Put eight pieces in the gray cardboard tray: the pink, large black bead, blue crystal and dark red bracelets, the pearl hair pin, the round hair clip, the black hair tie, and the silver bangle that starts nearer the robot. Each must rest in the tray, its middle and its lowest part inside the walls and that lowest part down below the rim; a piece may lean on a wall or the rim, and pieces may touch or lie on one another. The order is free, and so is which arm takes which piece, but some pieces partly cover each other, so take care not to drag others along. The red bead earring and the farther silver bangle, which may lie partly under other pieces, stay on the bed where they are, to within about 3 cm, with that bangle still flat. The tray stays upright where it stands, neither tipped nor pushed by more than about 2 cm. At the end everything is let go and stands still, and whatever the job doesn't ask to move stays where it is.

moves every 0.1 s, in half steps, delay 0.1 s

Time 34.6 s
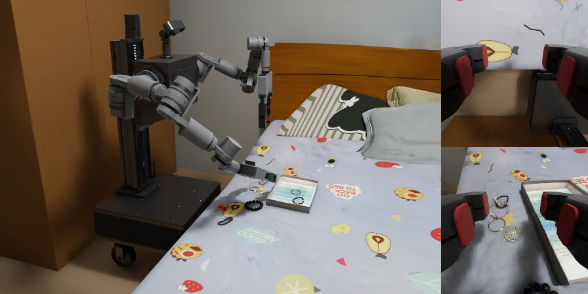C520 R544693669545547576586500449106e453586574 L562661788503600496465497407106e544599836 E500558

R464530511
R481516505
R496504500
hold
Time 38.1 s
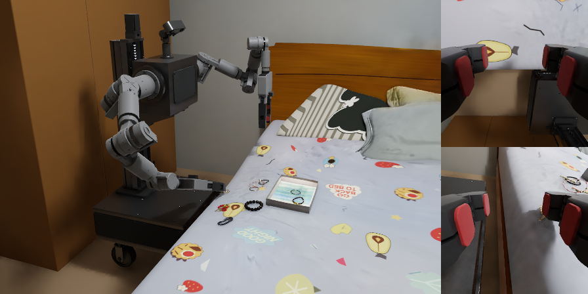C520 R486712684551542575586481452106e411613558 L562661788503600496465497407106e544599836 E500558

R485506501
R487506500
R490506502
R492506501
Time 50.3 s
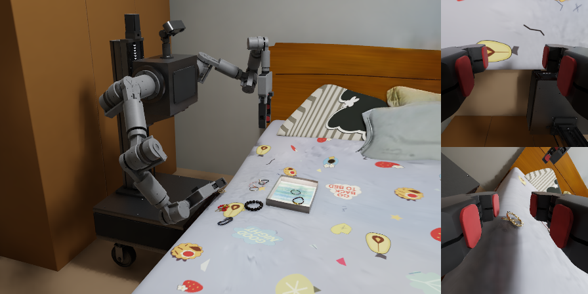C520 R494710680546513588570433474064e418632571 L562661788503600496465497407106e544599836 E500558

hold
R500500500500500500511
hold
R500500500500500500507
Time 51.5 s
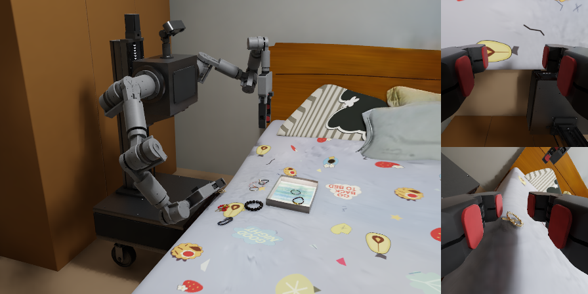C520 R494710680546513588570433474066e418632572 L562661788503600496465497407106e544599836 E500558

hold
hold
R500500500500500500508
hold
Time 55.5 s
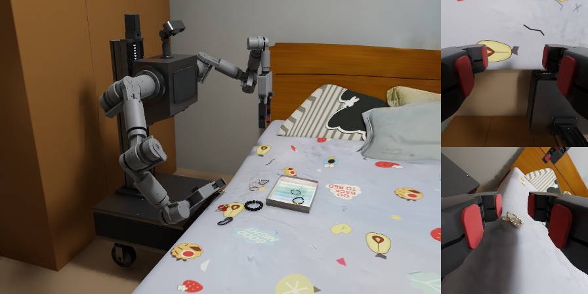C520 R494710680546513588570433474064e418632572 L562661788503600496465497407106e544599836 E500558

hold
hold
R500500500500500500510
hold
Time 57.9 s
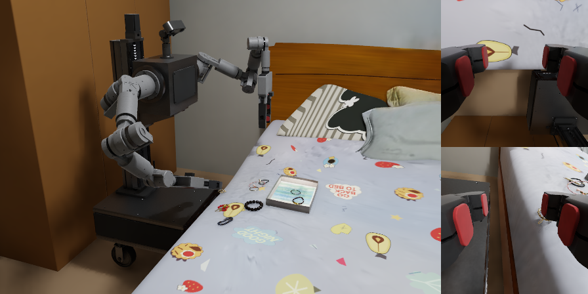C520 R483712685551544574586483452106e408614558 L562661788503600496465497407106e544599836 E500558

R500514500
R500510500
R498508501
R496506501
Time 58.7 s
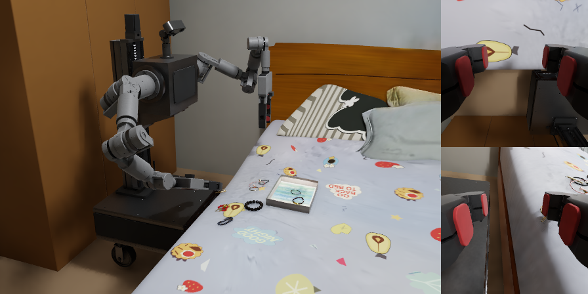C520 R482713687551543575586483452106e408615559 L562661788503600496465497407106e544599836 E500558

R499476496502496493500
R501468497500492483500
R506474500500486470500
R513484500501484463500
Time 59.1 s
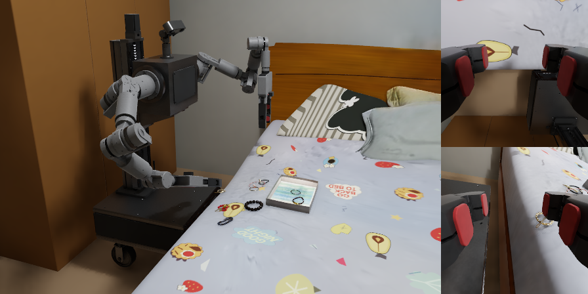C520 R483708685552537577586472456106e407615559 L562661788503600496465497407106e544599836 E500558

R516494503501480457500
R518496504500478455500
R516500503501480457500
R513502506502482459500
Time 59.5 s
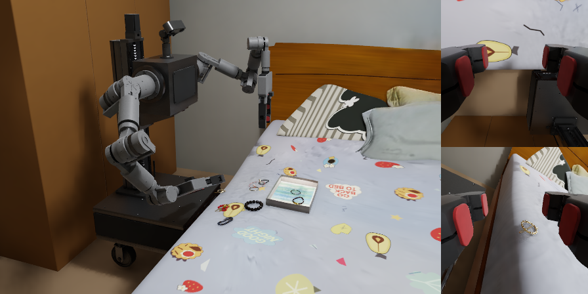C520 R487707685549521584578446468106e410624564 L562661788503600496465497407106e544599836 E500558

R505508507501486468500
R501508504500488477500
R499504503500494489500
hold
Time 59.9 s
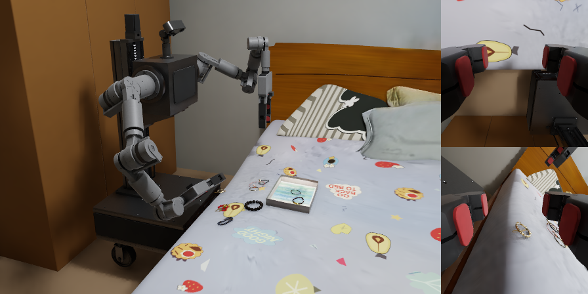C520 R489709685546513588570433474106e414631570 L562661788503600496465497407106e544599836 E500558

hold
hold
hold
R502506499500500500460
R503512497500500500460
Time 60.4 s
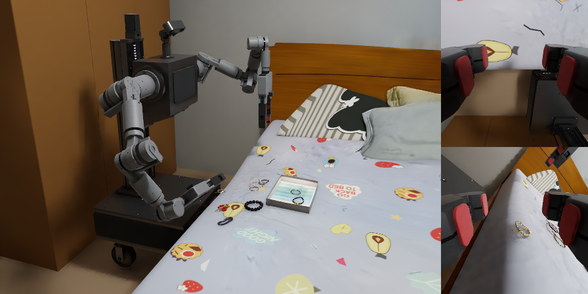C520 R488709685545513588570433474045e415632571 L562661788503600496465497407106e544599836 E500558

R504516494500500500514
R508520493500500500495
R509516495500500500507
R508510497
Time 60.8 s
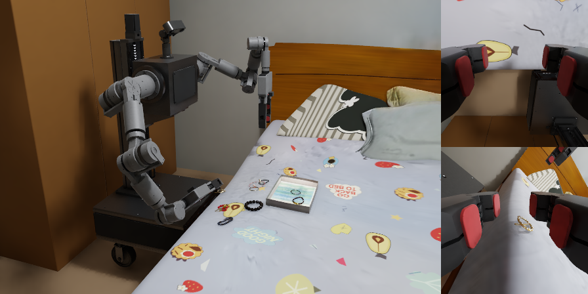C520 R490713684546513588570433474068e416634573 L562661788503600496465497407106e544599836 E500558

R508510497
R508508497500500500511
R506506498
R504504499
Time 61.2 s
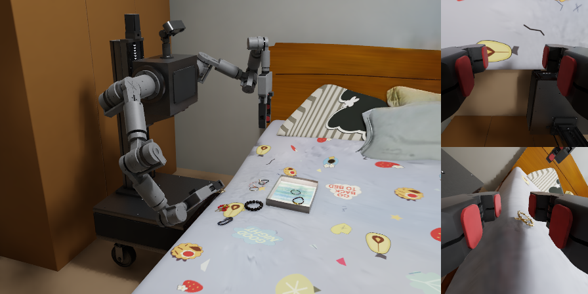C520 R491714683546513588570433474060e417636574 L562661788503600496465497407106e544599836 E500558

R502502499500500500460
R500502500500500500460
R500502500500500500496
R500502500500500500475
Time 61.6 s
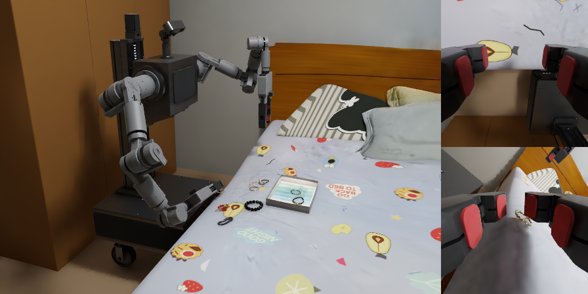C520 R492714683546513588569433474004e417636575 L562661788503600496465497407106e544599836 E500558

hold
hold
hold
hold
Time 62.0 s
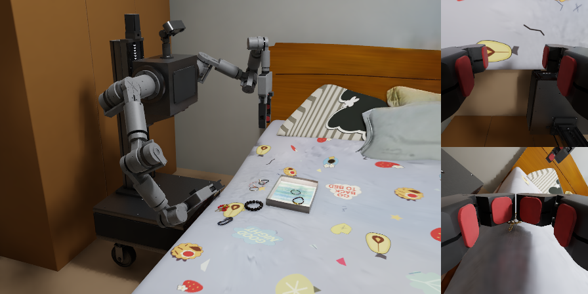C520 R492714683546513588569433474001e417636575 L562661788503600496465497407106e544599836 E500558

hold
R498494501
R496488501
R494476502
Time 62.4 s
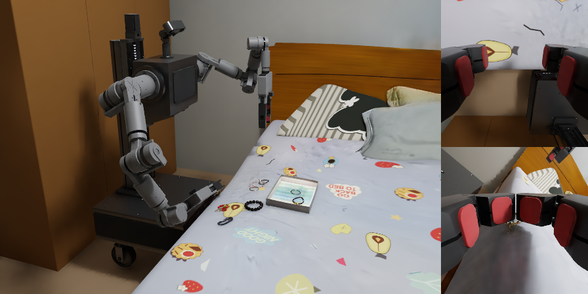C520 R491714684545513588570433474001e417635574 L562661788503600496465497407106e544599836 E500558

R494466502
R492462501
R492462501
R496478500
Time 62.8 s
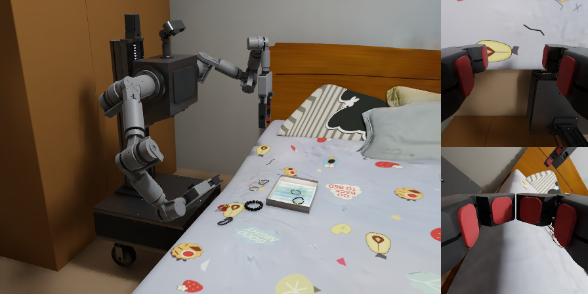C520 R489706684545513588570433474001e415631569 L562661788503600496465497407106e544599836 E500558

R499494498
hold
hold
hold
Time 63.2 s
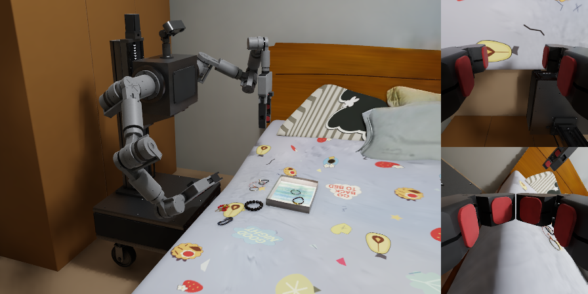C520 R489705685545513588570433474001e414629568 L562661788503600496465497407106e544599836 E500558

hold
R498500501499502509540
R494498502496506518540
R488496502490510531540
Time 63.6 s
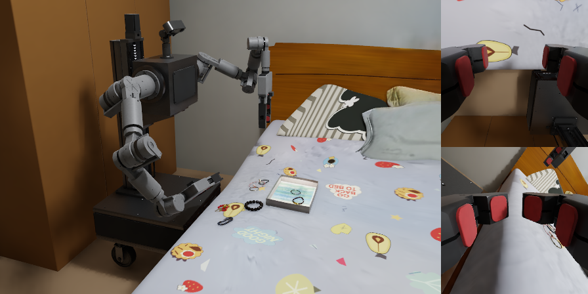C520 R488705685546517587573437473045e413624565 L562661788503600496465497407106e544599836 E500558

R486498503487514541540
R485500501483518547540
R481502501483520551535
R482506496481520554530
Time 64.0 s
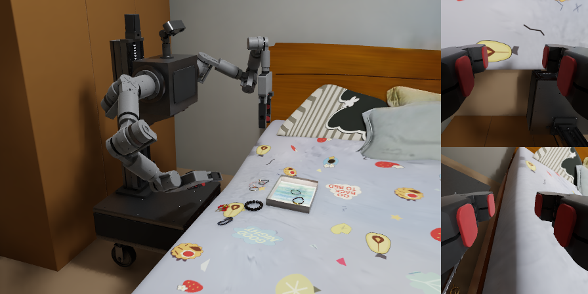C520 R484705686546541579587462469096e415608558 L562661788503600496465497407106e544599836 E500558

R482510498482518556512
R484510497484516549500
R484512497486516544500
R487510499489512534500
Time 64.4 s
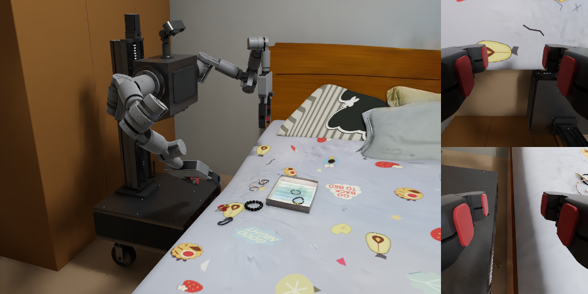C520 R480707686536565567591492459106e428592558 L562661788502600496464497407106e545599836 E500558

R491506499492508524500
R496504500496504512500
hold
hold
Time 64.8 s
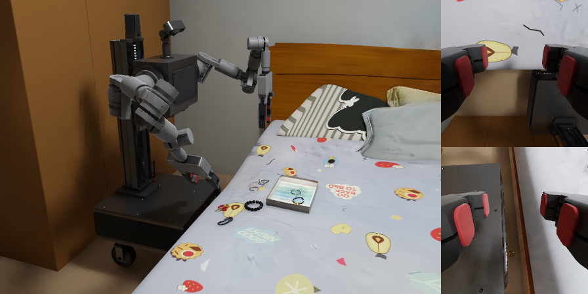C520 R479708686531570564590500457106e438585562 L562661788502600496464497407106e545599836 E500558

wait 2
R511494489502502499500
R522488479501506497500
R541480461504510494500
R554474446506512493500
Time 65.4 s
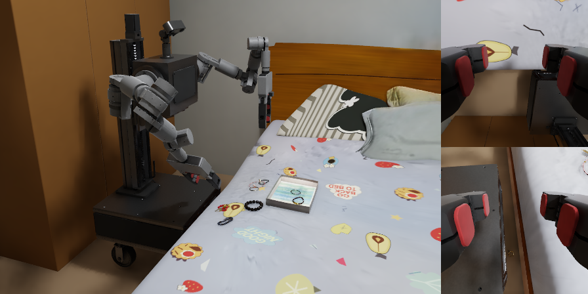C520 R483705682534569564588500453106e435582560 L562661788502600496464497407106e545599836 E500558

R566472435508516493500
R575472425507518491500
R583474418509520490500
R588476414511520490500
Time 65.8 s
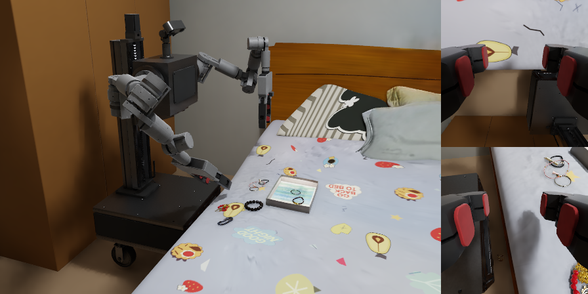C520 R498699667546562563582497442106e427578557 L562661788502600496464497407106e545599836 E500558

R589478412511520490500
R587478412509520490500
R582480416509520490500
R578484422510520492500
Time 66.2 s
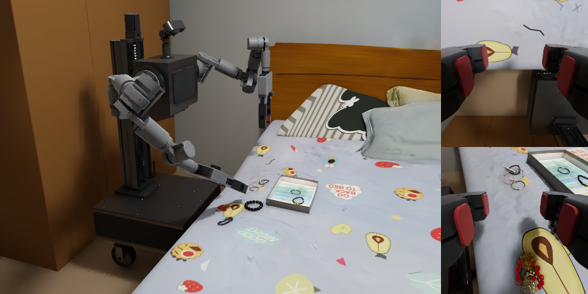C520 R517695649560554559572496431106e422579555 L562661788502600496464497407106e545599836 E500558

R570490429510518492500
R562492438508514493500
R539506460505510496500e510518503
R520518480503506497500
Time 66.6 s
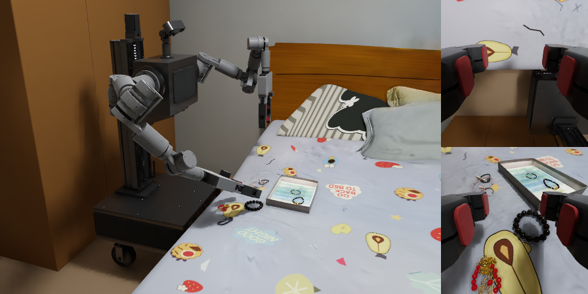C520 R531694635569548554563496423106e421583554 L562661788502600496464497407106e545599836 E500558

R506514493
R500506500
hold
hold
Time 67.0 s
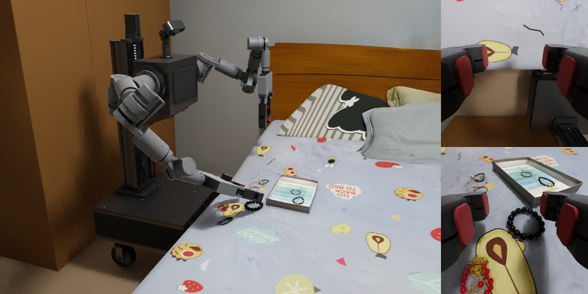C520 R530696635569547555563497422106e422586555 L562661788502600496464497407106e545599836 E500558

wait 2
R500506504498496501460
R501512508499494503460
R500522513499494503485
R500526517497492503473
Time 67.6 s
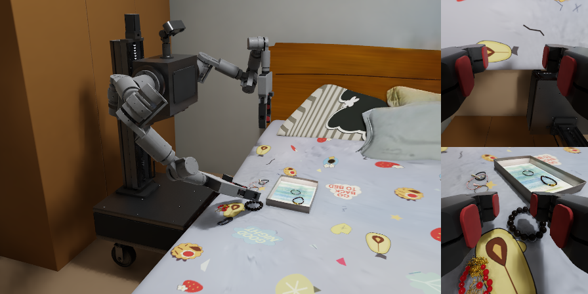C520 R531697636568548556565497424042e425586556 L562661788502600496464497407106e545599836 E500558

R500530517497490503500
R499532515497492503519
R502524510
R500520504500498500507
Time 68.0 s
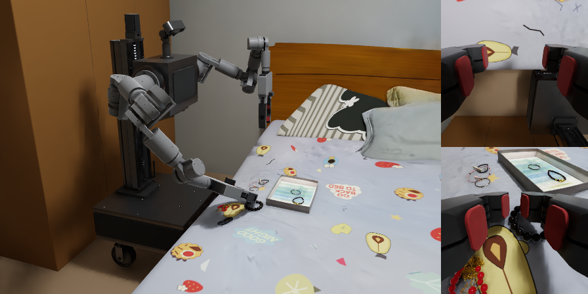C520 R531704639564550558569497428041e430588558 L562661788502600496464497407106e545599836 E500558

R498516501
R498514501
R500512500500500500515
R500508500
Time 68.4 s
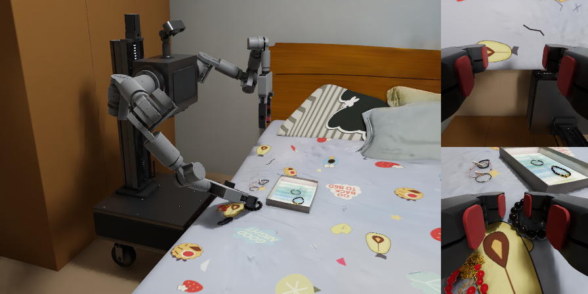C520 R531706639564550559569497428033e431590559 L562661788502600496464497407106e545599836 E500558

R500504500500500500467
R500502500500500500461
hold
hold
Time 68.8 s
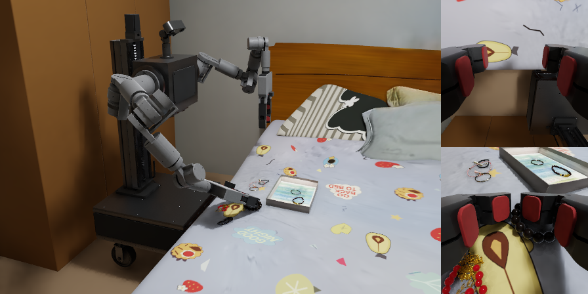C520 R531707639564550559569497428002e431591559 L562661788502600496464497407106e545599836 E500558

hold
hold
R500494500
R500488500
R500474500
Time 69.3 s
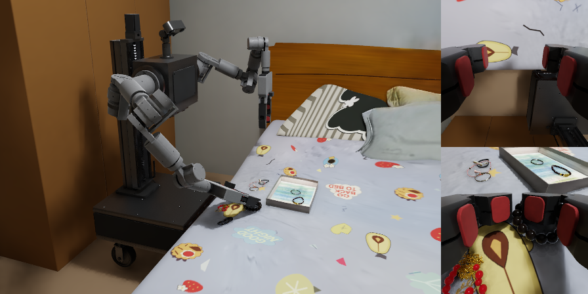C520 R531706639564550559569496428002e431589558 L562661788502600496464497407106e545599836 E500558

R500464500
R501460497
R501458497
R502474499
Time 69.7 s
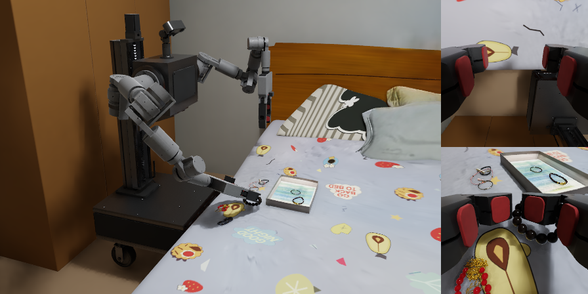C520 R531698639563550559570497428002e430584558 L562661788502600496464497407106e545599836 E500558

R502492499
hold
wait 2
R507484502
R514470503
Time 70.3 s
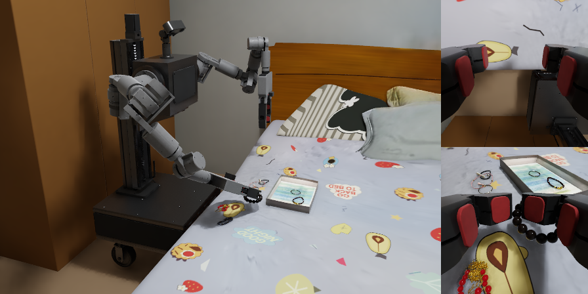C520 R531697639563550559569497428002e430580558 L562661788502600496464497407106e545599836 E500558

R531452508501502502498
R544438514
R572446520501502502498
R591458526501504502498
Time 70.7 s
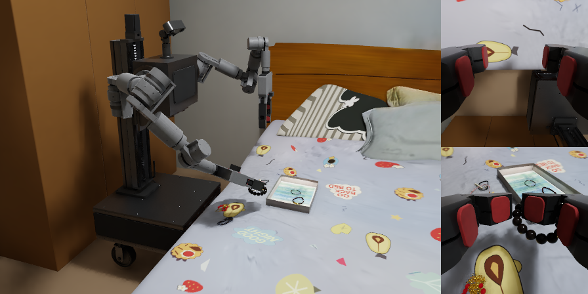C520 R540685642563550559568499427002e435573562 L562661787502600496464497407106e545599836 E500558

R606476533
R614488536501502502498
R617500537
R614512541503500501498
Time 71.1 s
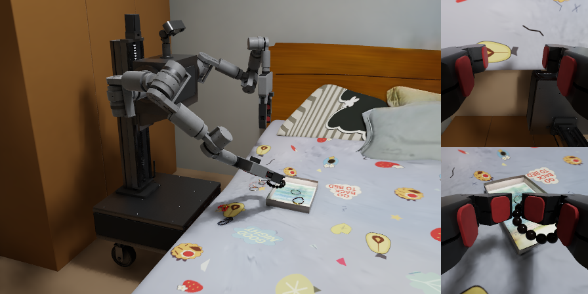C520 R564682648565551557566500425002e450573573 L562661787502600496464497407106e545599835 E500558

R597538536
R578558532500500500498
R545576522
R520580514
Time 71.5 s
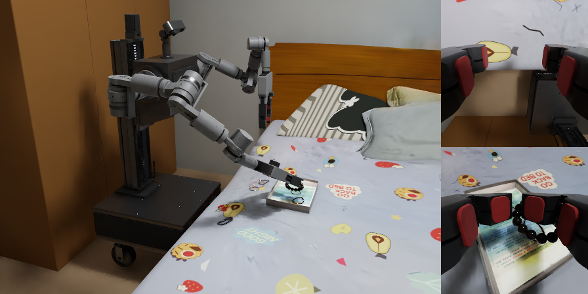C520 R582692653565550557566500425002e463584586 L562661787502600496464497407106e545599836 E500558

R505566507
R502548506
R501524504
R501508502
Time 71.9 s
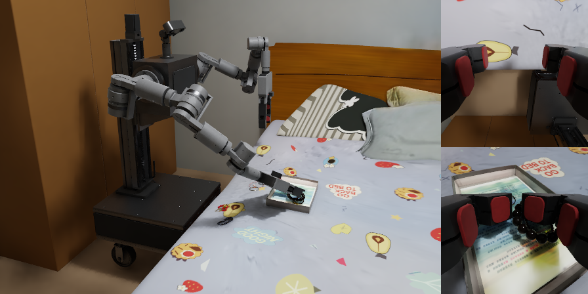C520 R582703654565551557566500425002e465594590 L562661788502600496464497407106e545599836 E500558

hold
hold
hold
hold
R500498500500500500540
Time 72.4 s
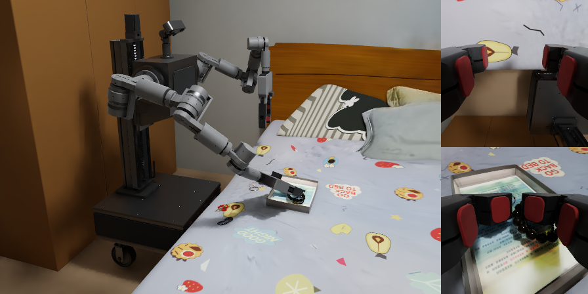C520 R582703654565551557566500425002e465595591 L562661788502600496464497407106e545599836 E500558

R500498500500500500540
R500496500500500500540
R500492500500500500540
R500484500500500500540
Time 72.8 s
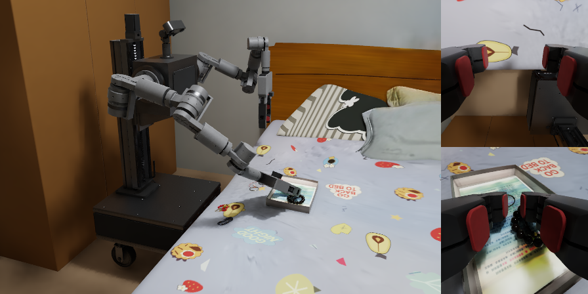C520 R582702654564551557566500425076e465594590 L562661788502600496464497407106e545599836 E500558

R500478500500500500532
R495474493500500500519
R488470490500500500507
R476458481
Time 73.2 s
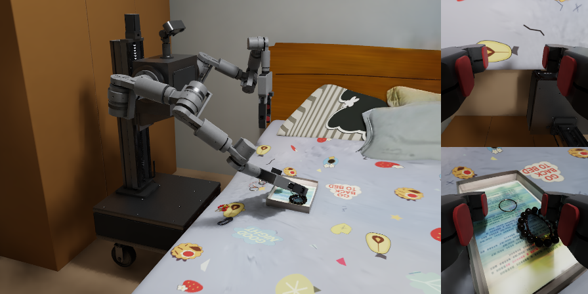C520 R581697654564551558567501425106e463588587 L562661788502600496464497407106e545599836 E500558

R469446473
R449454455502502495500
R430468443504500492500
R415482431505500492500
